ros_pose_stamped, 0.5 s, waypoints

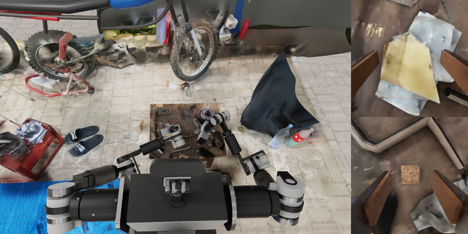R 508 -174 53, 8 22 -97, 93 -36 0, 41. L 588 40 33, 44 15 -88, 31 -95 0, 70. Camera -172 16 1388, 55 -2 -84, -2 -100 1
right_pose: {position: {x: 0.5075, y: -0.1744, z: 0.0533}, orientation: {x: -0.820, y: -0.560, z: -0.098, w: 0.069}}
right_gripper: {position: 0.0413}
left_pose: {position: {x: 0.5878, y: 0.0395, z: 0.0327}, orientation: {x: -0.959, y: -0.154, z: -0.237, w: 0.039}}
left_gripper: {position: 0.0705}

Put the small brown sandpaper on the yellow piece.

right_pose: {position: {x: 0.5076, y: -0.1742, z: 0.0488}, orientation: {x: -0.820, y: -0.559, z: -0.099, w: 0.068}}
right_gripper: {position: 0.0419}
left_pose: {position: {x: 0.5945, y: 0.0632, z: 0.1009}, orientation: {x: -0.970, y: -0.088, z: -0.225, w: 0.021}}
left_gripper: {position: 0.0696}
